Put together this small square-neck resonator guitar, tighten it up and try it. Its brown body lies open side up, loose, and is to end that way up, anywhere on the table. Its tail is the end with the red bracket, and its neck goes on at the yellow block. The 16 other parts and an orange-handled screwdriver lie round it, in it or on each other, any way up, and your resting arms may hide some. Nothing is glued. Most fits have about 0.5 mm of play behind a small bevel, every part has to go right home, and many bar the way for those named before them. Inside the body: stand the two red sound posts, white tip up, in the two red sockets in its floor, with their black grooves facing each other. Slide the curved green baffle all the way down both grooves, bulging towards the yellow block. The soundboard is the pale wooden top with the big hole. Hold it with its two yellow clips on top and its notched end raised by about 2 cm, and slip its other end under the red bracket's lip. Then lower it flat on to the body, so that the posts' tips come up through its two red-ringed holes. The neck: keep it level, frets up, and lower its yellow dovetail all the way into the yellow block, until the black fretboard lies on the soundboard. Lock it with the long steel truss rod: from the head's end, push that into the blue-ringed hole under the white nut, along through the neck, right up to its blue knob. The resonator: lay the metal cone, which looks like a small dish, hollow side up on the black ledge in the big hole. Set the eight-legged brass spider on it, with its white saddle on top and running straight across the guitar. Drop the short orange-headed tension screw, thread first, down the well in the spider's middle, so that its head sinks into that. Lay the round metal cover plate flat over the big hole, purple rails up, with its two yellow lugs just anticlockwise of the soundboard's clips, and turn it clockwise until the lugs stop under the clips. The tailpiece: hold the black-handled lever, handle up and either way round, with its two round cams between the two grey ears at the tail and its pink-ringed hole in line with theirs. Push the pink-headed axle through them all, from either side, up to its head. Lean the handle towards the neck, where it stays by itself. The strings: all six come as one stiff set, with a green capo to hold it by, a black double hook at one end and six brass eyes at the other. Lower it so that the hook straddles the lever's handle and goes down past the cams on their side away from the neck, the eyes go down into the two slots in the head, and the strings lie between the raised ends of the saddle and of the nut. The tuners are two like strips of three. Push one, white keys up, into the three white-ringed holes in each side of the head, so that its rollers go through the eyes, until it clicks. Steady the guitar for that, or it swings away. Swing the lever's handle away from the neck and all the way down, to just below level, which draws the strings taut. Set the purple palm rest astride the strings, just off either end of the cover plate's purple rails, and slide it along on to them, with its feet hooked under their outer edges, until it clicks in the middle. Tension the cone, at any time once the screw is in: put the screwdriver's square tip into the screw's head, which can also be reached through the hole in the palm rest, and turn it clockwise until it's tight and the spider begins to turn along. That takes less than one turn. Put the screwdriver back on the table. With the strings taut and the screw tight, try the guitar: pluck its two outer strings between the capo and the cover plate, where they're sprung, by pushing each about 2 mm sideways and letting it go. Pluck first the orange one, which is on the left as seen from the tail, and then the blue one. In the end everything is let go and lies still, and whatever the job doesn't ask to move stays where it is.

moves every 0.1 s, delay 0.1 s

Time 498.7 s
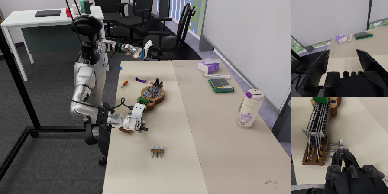C536 R494681438530570565592497460007e436634409 L527649575597514521516529406070e437632571

R496505495501505503494
R496504496501504503494
R498501497
R499500498
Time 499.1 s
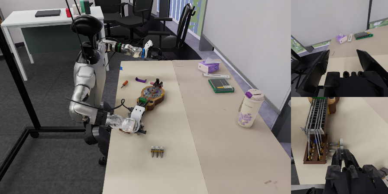C536 R493682437531570564590500456007e436634409 L527649575597514521516530406070e437632571

R499500498
hold
hold
hold
hold
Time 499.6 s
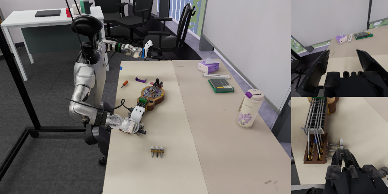C536 R493683437531571564589501455007e435634409 L527649575597514521516530406070e437632571

hold
hold
hold
hold
L504495486502506502488
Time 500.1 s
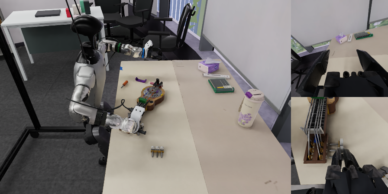C536 R493682436531570564589501455007e435634408 L527649575597514521516530406070e437632571

L507489472504512503488
L508487467504513504493
L506490464504514505500
L505491461504516506500
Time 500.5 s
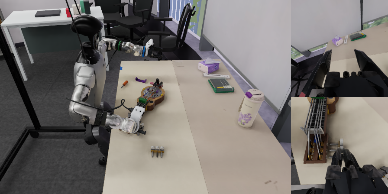C536 R493682436531570564589501455007e435634408 L530644566598516509502536407058e439629571

L503493466503514505500
L501494465504514506500
L499494462506515507500
L498495470505513506500
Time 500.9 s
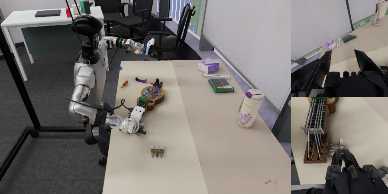C536 R493682436531570564589501455007e435634408 L531640554597522493484541410058e441626571

L495499469505513508500
L493498466506515509500
L490497459508518510500
L487502460509518511500
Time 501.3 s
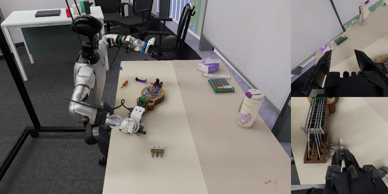C536 R493682436531570564589501455007e435634408 L529637542593531478465546418058e444622570

L485507462509518512500
L484509464509518513500
L483512464508518514500
L483514464507518514500
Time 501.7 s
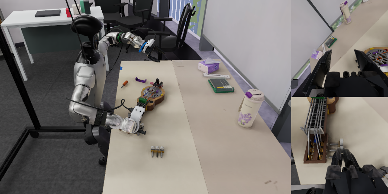C536 R493682436531570564589501455007e435634408 L524638529581545462442547433058e448620569

L484517463507518514500
L484518463506518515500
L485519462505518515500
L486520463505518514500
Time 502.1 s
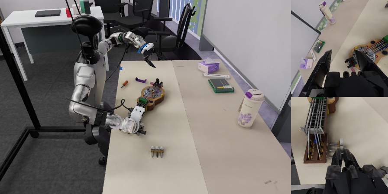C536 R493682436531570564589501455007e435634408 L518642516562559449422541452058e455620566

L491516476503511510500
L492515476503511509500
L491515471503513509500
L492512472503512507500
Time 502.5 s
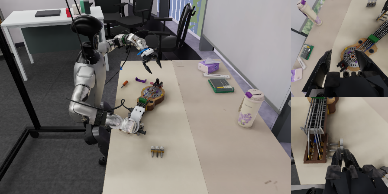C536 R493682436531570564589501455007e435634408 L514647505546567442411532467058e462621562

L491514474503512508500
L489515470503513509500
L490513471503512507500
L489515471504512506500
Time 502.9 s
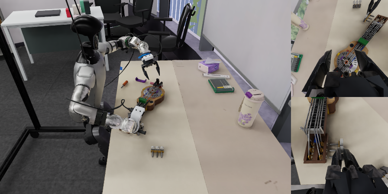C536 R493682436531570564589501455007e435634408 L510652496530573438405524482058e468622556

L488517470505514507500
L488515470504514506500
L487515472504513506500
L484517470505514506500
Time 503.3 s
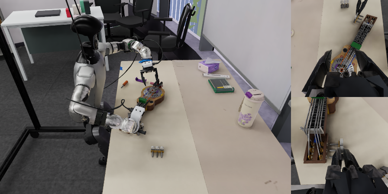C536 R493682436531570564589501455007e435634408 L506657487515577439401516496058e474624549

L485515470505514505500
L484516472505514504500
L482518472505515504500
L481517473505514503500
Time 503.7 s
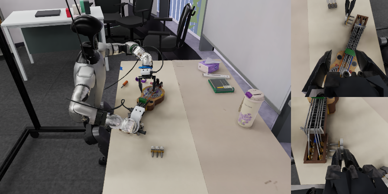C536 R493682436531570564589501455007e435634408 L500664476499581441401509514058e478625541

L481517474506514502500
L480517476506514502500
L480516477506514502500
L488511486504509501500
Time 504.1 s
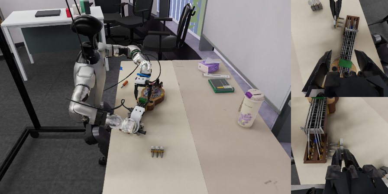C536 R493682436531570564589501455007e435634408 L493670468487584448404503529058e480627533

L489508488503508500500
L489507489503508500500
L487507487503509500500
L490506490502507499500
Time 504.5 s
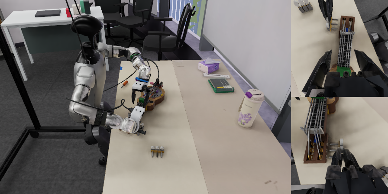C536 R493682436531570564589501455007e435634408 L489673465481585452407500537058e481628528

L492505492502506499500
L493504492502506499500
L493504492502506499500
L493503492502506499500
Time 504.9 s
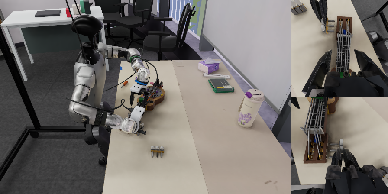C536 R493682436531570564589501455007e435634408 L487675463479586454409499541058e481628525

L492503493502505499500
L494502494501504499500
L496500496501503499500
L498499497
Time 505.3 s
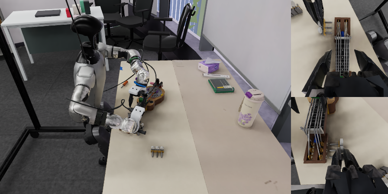C536 R493682436531570564589501455007e435634408 L486676462477587456410499544058e481629524

L498499497
L498499497
L497499497
L498499498
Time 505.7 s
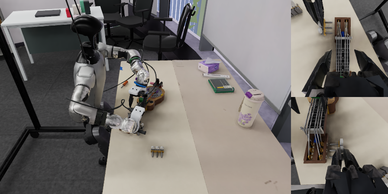C536 R493682436531570564589501455007e435634408 L486676461477587456410499544058e481628523

L498499499
L499499499
hold
hold
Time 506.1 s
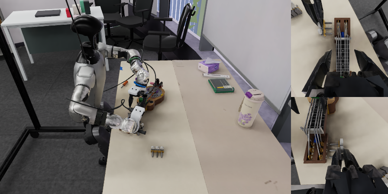C536 R493682436531570564589501455007e435634408 L485676461477587457411499545058e481629522

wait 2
L498508496
L496514493
L497515493
L499514496
L499513496
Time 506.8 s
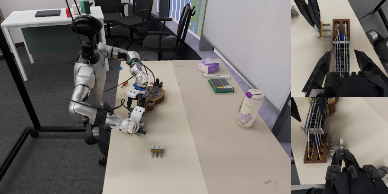C536 R493682436531570564589501455007e435634408 L484680459477587457411499546058e481631520

L498512496
L499510497
L500507499
L500507499
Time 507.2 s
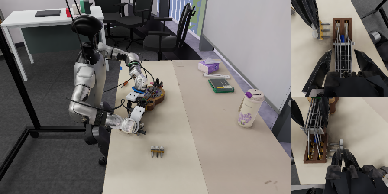C536 R493682436531570564589501455007e435634408 L483683457477587457411499546058e480632519

L499508498
L498509497
L499507498
L500505500
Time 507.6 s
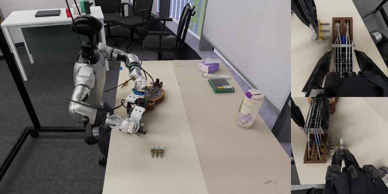C536 R493682436531570564589501455007e435634408 L483685456477587457411499546058e480633518

L500503501
L499503500
L499503501
L499502501
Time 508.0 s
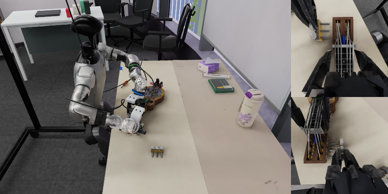C536 R493682436531570564589501455007e435634408 L483685456477587457411499546058e480634518

hold
hold
hold
L500501500500500500470
